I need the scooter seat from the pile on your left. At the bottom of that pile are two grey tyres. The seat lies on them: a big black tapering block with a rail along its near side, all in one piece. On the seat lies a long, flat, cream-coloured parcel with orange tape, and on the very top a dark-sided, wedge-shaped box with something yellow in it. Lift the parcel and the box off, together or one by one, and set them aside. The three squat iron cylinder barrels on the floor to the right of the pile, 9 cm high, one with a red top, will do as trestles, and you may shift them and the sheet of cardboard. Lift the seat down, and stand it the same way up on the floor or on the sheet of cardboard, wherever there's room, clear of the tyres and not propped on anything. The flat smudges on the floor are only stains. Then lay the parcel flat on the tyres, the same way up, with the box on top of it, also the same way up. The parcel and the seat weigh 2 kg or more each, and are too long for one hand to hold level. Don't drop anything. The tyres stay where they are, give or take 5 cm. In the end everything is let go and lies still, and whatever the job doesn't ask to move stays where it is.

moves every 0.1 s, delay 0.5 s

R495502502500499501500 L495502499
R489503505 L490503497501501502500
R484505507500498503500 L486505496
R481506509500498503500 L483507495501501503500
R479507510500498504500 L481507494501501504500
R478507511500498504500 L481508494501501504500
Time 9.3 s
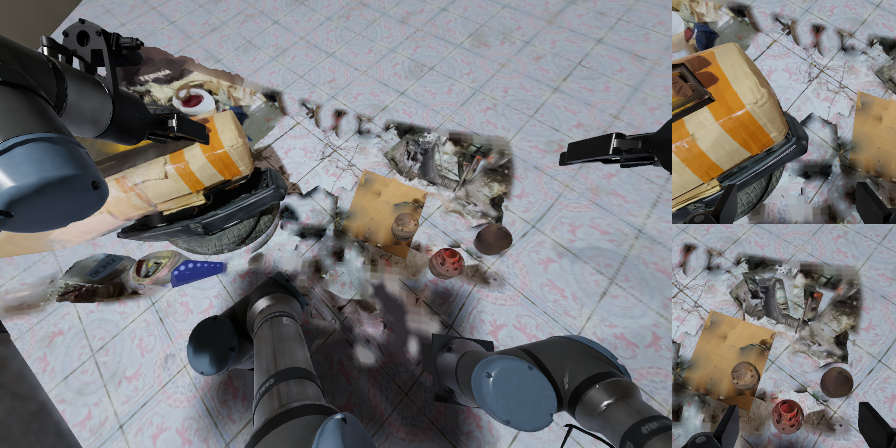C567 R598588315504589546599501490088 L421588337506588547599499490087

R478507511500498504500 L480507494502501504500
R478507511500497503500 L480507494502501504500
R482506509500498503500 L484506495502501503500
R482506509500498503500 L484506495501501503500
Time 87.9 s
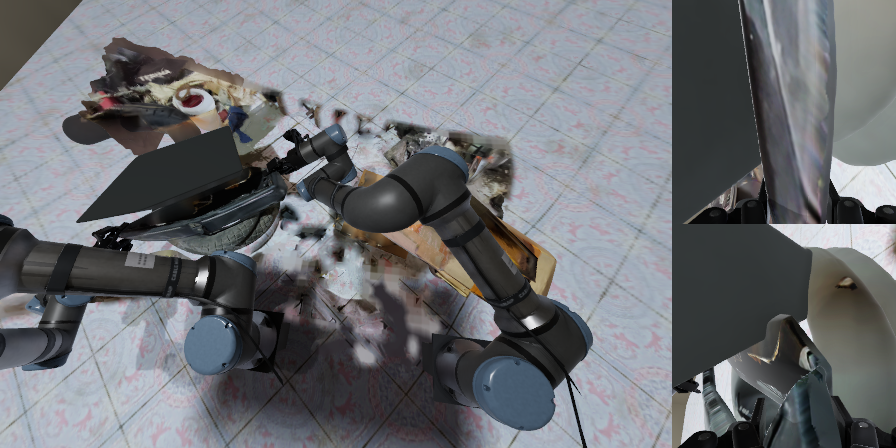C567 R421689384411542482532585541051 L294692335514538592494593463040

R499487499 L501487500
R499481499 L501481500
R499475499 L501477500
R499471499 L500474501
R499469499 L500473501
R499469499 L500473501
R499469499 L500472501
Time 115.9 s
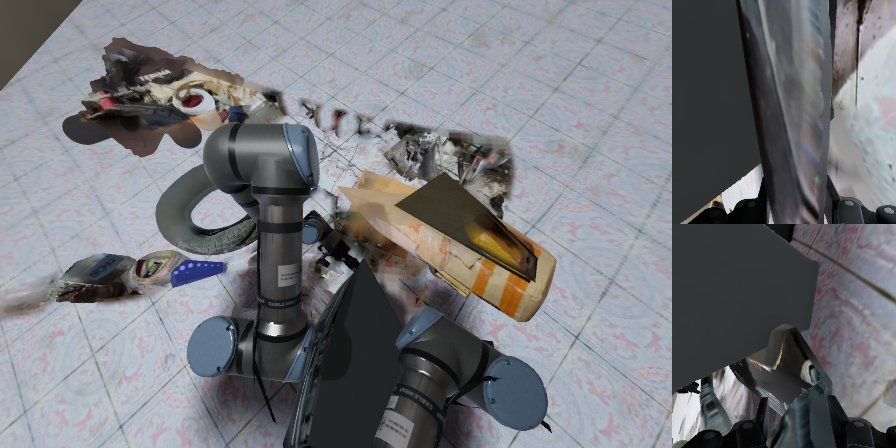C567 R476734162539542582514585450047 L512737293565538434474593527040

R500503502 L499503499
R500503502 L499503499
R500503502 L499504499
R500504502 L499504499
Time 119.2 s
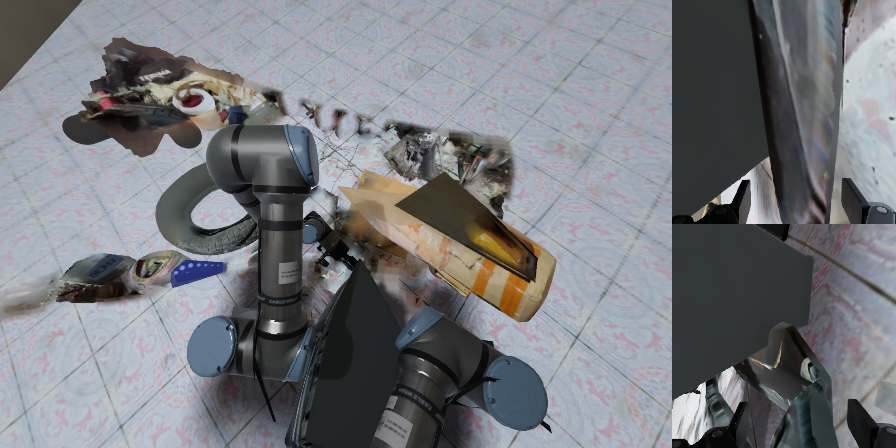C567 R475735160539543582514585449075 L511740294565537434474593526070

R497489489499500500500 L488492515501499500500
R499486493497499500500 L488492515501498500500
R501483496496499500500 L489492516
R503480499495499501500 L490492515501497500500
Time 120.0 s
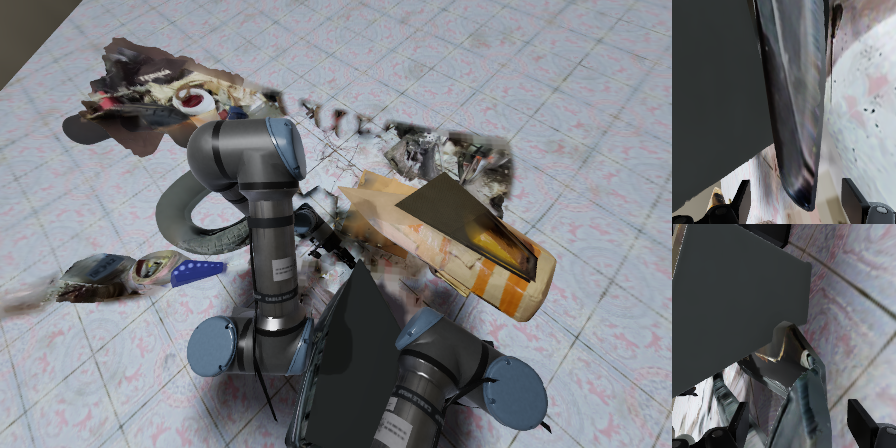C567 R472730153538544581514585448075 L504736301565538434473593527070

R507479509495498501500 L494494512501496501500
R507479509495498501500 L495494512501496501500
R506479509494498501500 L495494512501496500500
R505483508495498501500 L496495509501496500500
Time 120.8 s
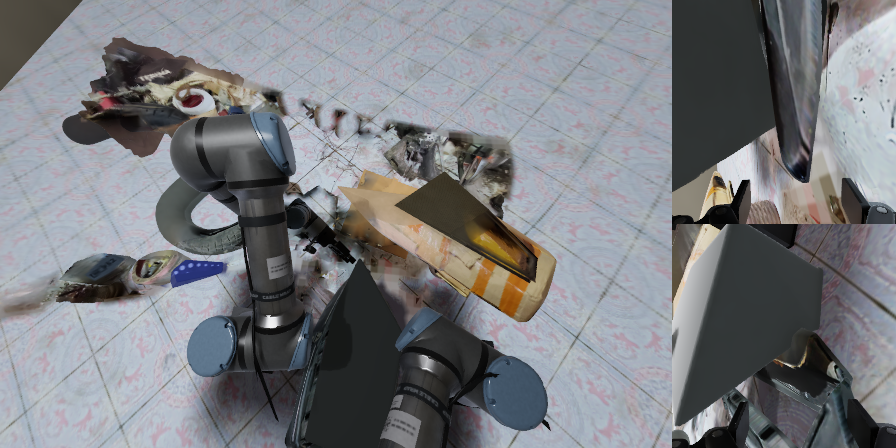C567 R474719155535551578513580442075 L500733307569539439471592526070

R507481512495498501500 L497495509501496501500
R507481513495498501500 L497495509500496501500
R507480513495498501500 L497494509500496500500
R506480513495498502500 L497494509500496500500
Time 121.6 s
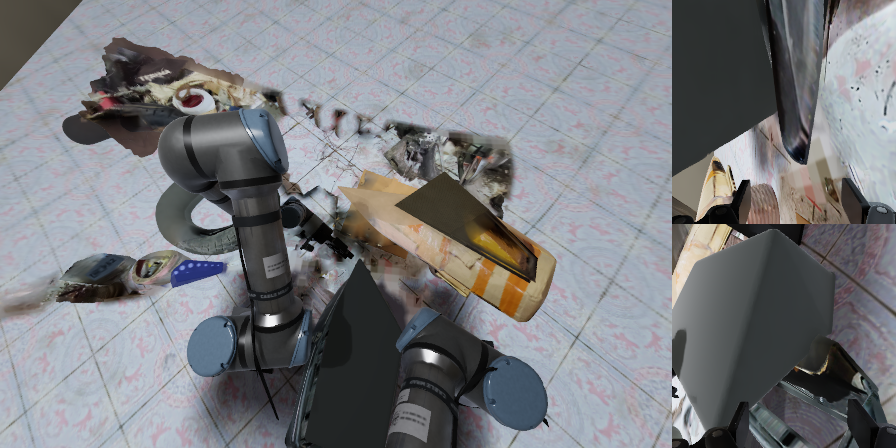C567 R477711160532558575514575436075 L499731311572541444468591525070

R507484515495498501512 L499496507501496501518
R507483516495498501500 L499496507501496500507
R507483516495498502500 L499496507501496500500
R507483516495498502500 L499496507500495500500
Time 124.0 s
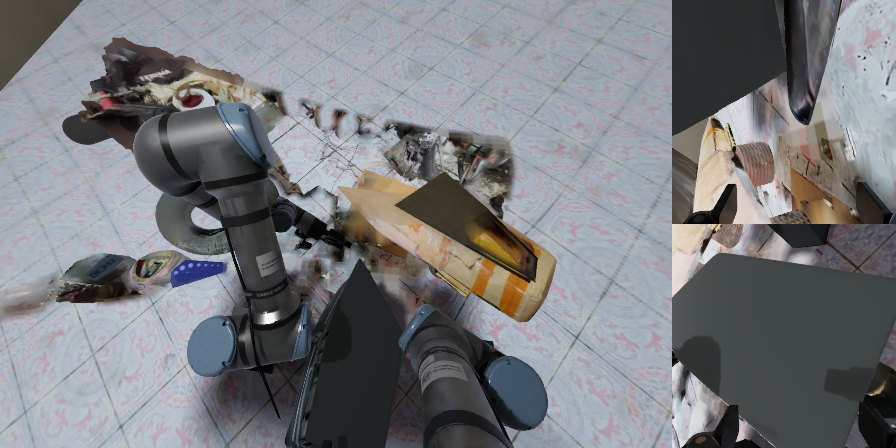C567 R486688181522577560516558420088 L497726320581543460462590520088

R507492517496498501500 L500498504500496500500
R508493518497498501500 L500498504501496500500
R509493519496498501500 L500498504501496500500
R509492520496498501500 L500498505501496500500
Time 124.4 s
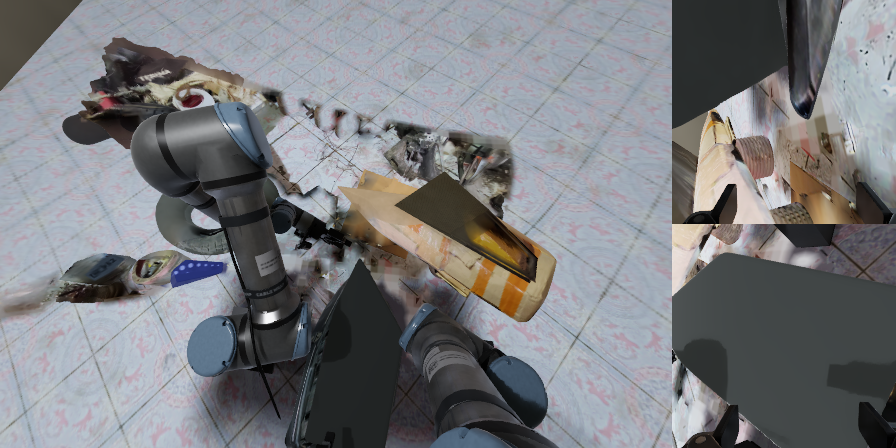C567 R488685186520580557516554418088 L497726321582543462462590519088

R509492521496498501500 L500497505500496500500
R509492521496498501500 L500497505500496500500
R510492522496498501500 L500497505500496500500
R510492522496498501500 L500497505500496500500
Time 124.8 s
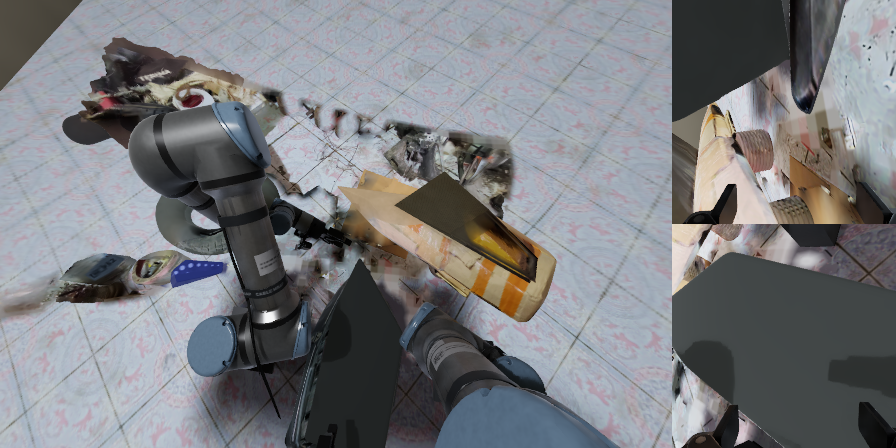C567 R490684190518582555517552416088 L497726322583543465461590518088

R508493518496498501500 L500498504500497500500
R508494518496498501500 L500498504501496500500
R508494518496498501500 L500498504501496500500
R509494519496498501500 L500498504501496500500
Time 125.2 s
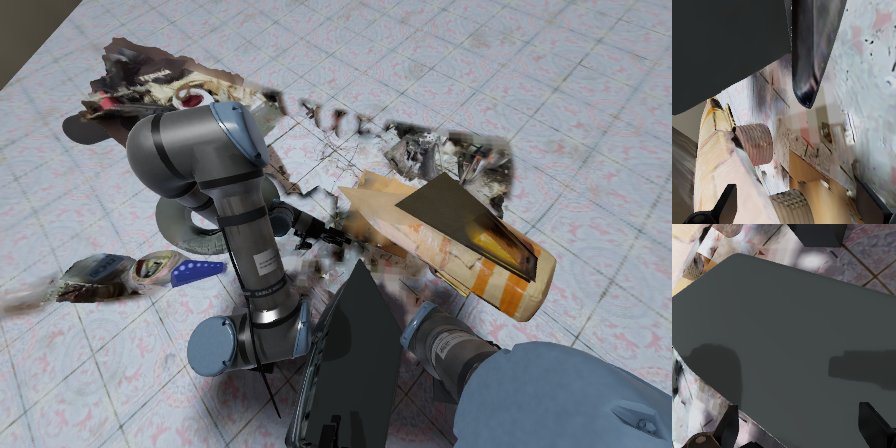C567 R492681195516584552518549415088 L497725323584543468461590517088

R509494520496498501500 L500498505500496500500
R510494521496498501500 L500498505500496500500
R510494522496498501500 L500498505500496500500
R510494522496498501500 L500498504500496500500
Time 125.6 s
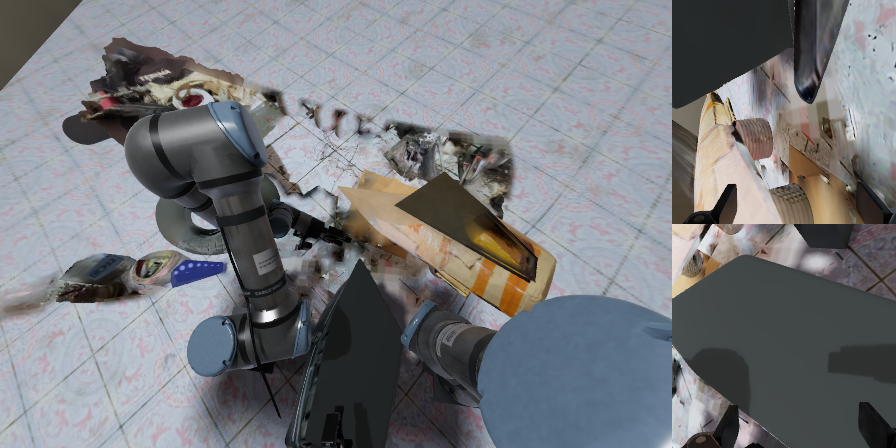C567 R494679200515586549519546413088 L497725324585543471460590516088

R510493522496498501500 L500498504500496500500
R508495518497499501500 L500499503500497500500
R508495518497499501500 L500499503500497500500
R508495518497498501500 L500499503500496500500
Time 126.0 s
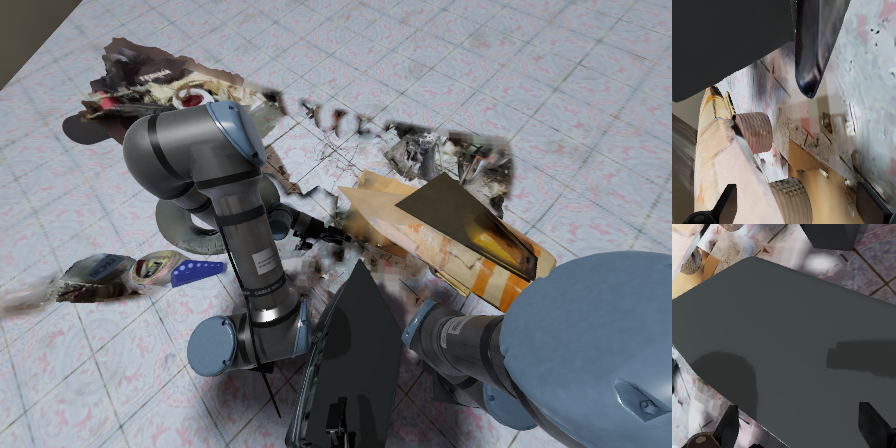C567 R496678204513588546520543412088 L497724325586543473459590515088

R509495519496498501500 L500499504500496499500
R510495520496498501500 L501499504500496499500
R510495521496498501500 L501499504500496499500
R510495522496498501500 L501499504500496499500
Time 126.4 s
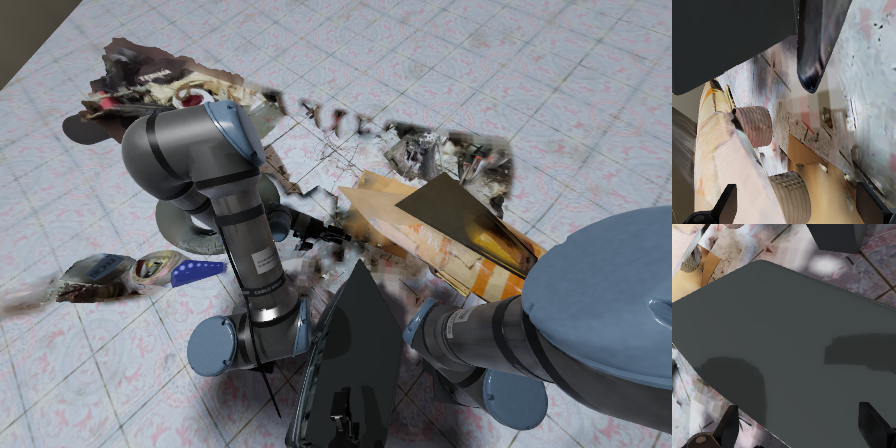C567 R498676209512589543521541411088 L497724326587543476459590514088

R510495522496498501500 L500499504500496500500
R510495522496498501500 L500499504500496500500
R509496518497498500500 L500499503500497500500
R509496518497498500500 L500499503500497500500
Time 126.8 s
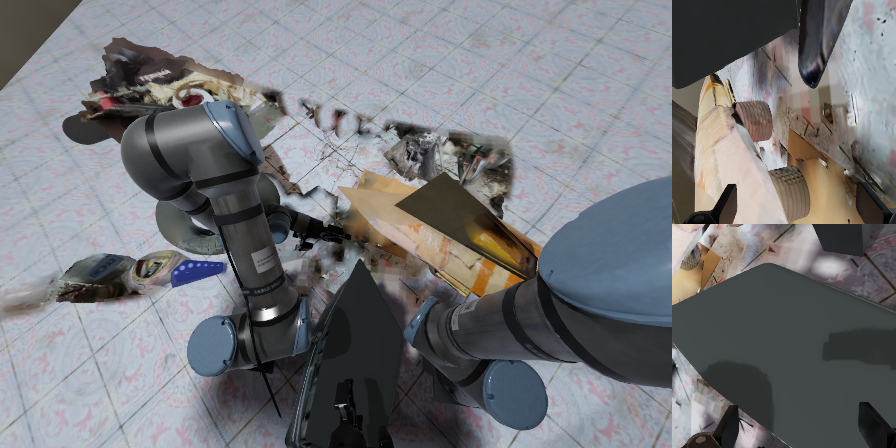C567 R500675213510591541521538410088 L497724327588543478459590513088

R510496518497498500500 L500499503500496500500
R510496520497498501500 L500499503500496499500
R511495521497498501500 L500499503500496499500
R511495522496498501500 L500499503500496499500
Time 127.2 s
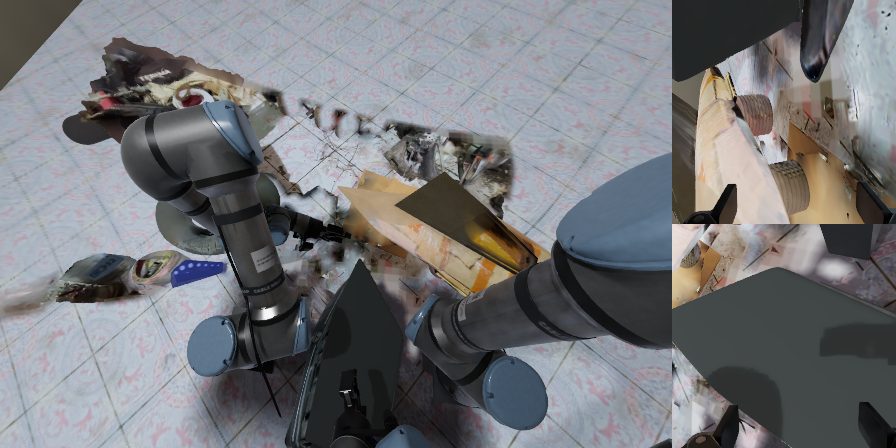C567 R502673219509592537523535409088 L498724328589543482459590511088

R511495522496498501500 L500499503500496499500
R511495522496498500500 L500499504500496500500
R511495522496498500500 L500499504500496500500
R510497518497499500500 L500500503500496500500
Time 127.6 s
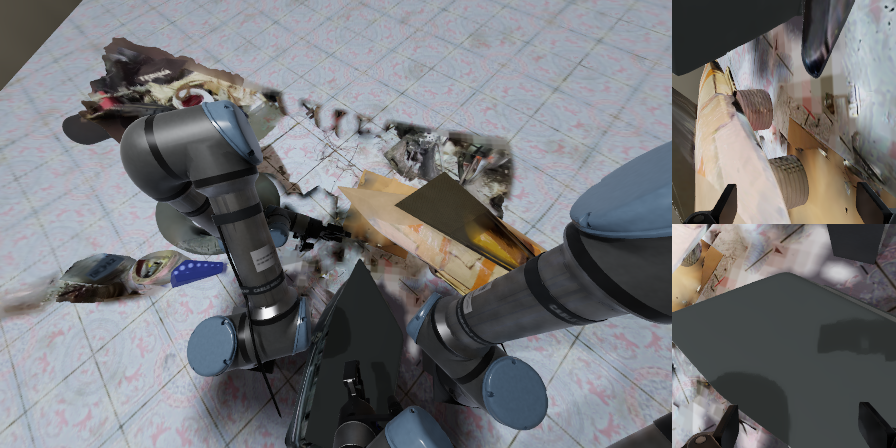C567 R504672222508593535524533409088 L498724329589543484459590511088

R510497518497499500500 L500500503500496500500
R511497518497498500500 L500500503500496499500
R511497519497498500500 L500499503500496499500
R512496520497498500500 L500499503500496499500
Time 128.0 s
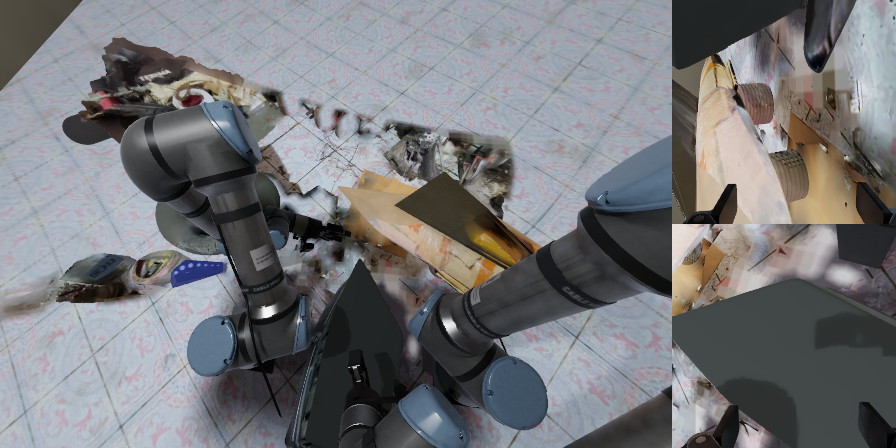C567 R507670228506595532525529408088 L498723330590542487459591509088

R512496521497498501500 L500499504500496499500
R513496521497498501500 L500499504500496499500
R513496521496498501500 L500499504500496499500
R513496521496498500500 L500499504500496500500
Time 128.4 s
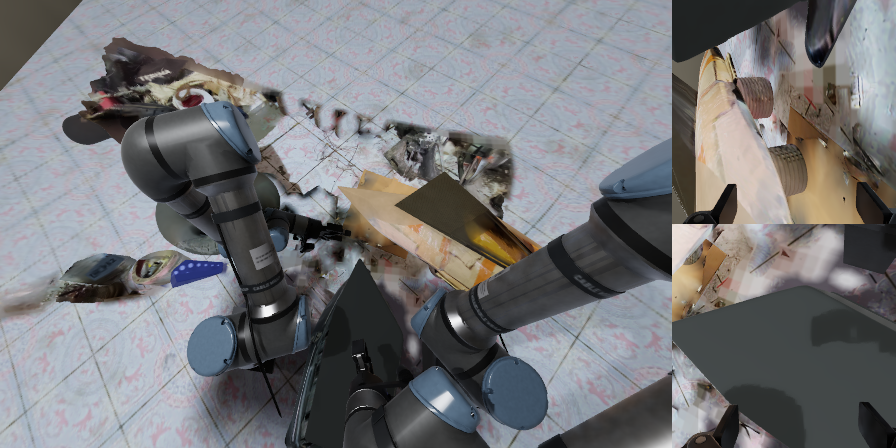C567 R509669232505595529526527407088 L497723331590542490459591508088

R511497517497498500500 L500499503500497500500
R511498517497498500500 L500499503500497500500
R512498517497498500500 L500499503500497500500
R513498518497498500500 L500499503500496499500
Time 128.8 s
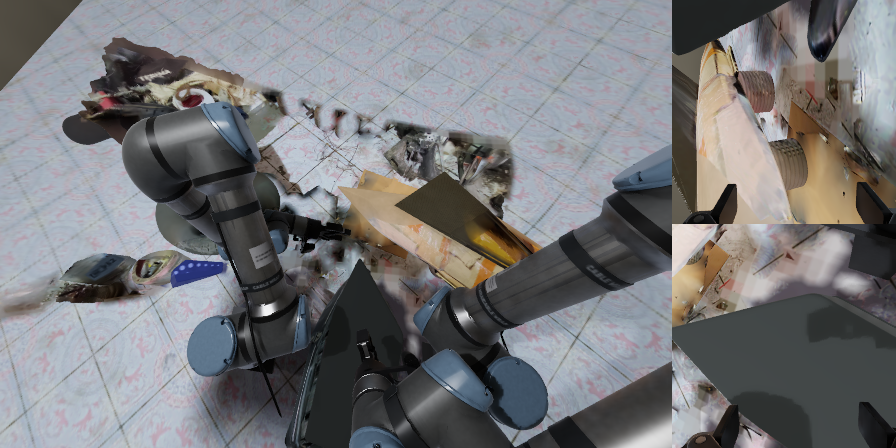C567 R511668237504596527527525407088 L497723332591541493459591507088

R514498519497498500500 L500500503500496499500
R514498520497498500500 L500500504500496499500
R515497520497498500500 L500500504500496499500
R515497520497498500500 L500499504500496499500
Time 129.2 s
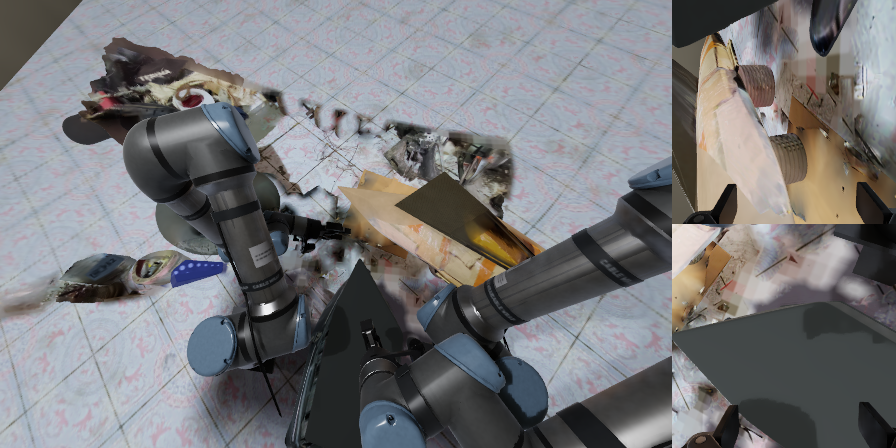C567 R514667242503597524529522407088 L497723333591541495459591506088

R515497520497498500500 L500499504500495499500
R512498516497499500500 L500499503500496500500
R513499516497499500500 L500499503500496500500
R514499516 L500499503500496500500
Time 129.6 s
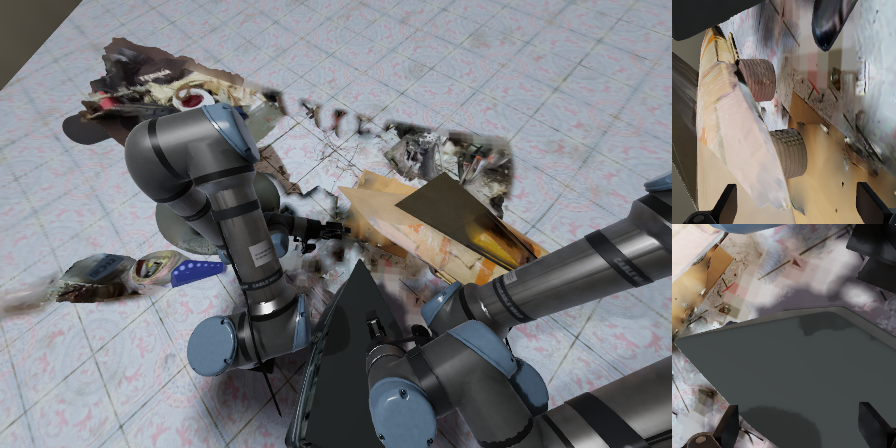C567 R517666246502598521530520407088 L497723334591541498459591505088

R515499517498498500500 L499499503500496499500
R516499518498498500500 L499499504500496499500
R517499518497498500500 L499499504500496499500
R517499518497498500500 L500499504500496499500
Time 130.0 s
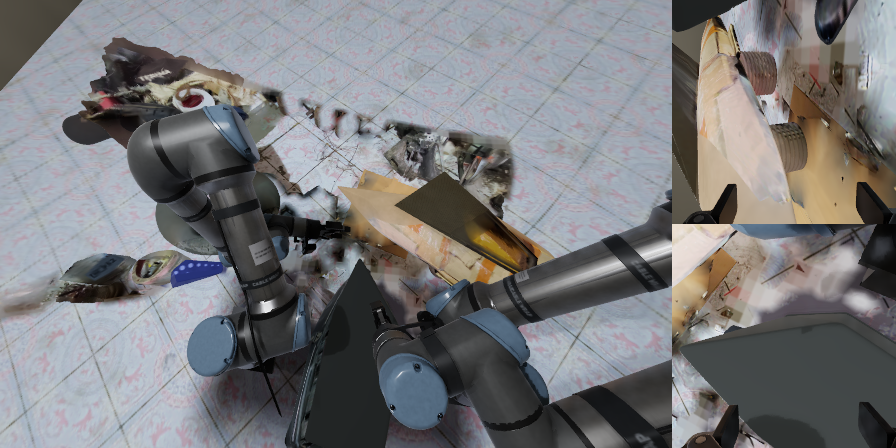C567 R519666250502598519531518407088 L497723335591540501460591504088

R518499518497498500500 L500499504500496499500
R517499518497498500500 L500499504500496499500
R514499515498498500500 L500499503500496500500
R515500514 L500500503500496500500
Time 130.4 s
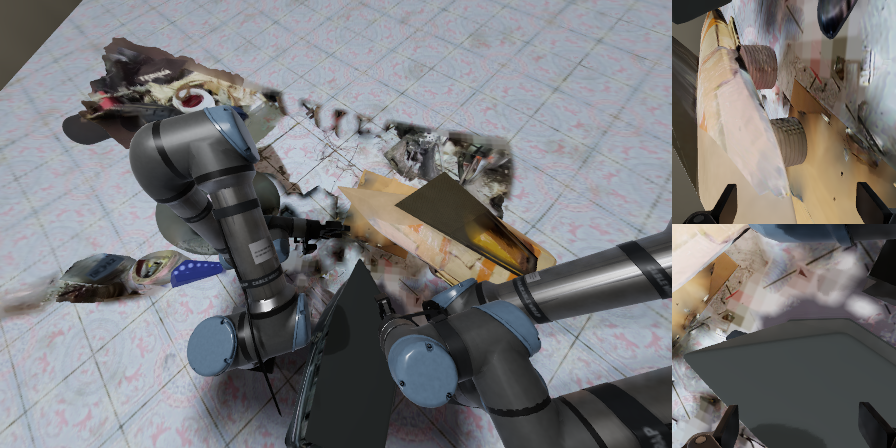C567 R523665255501599517532516407088 L497723336591540504460592502088

R516500514498498500500 L500500503500496500500
R517500514 L500499503500496499500
R519500515498498500500 L500499503500496499500
R519500515498498500500 L500499503500496499500
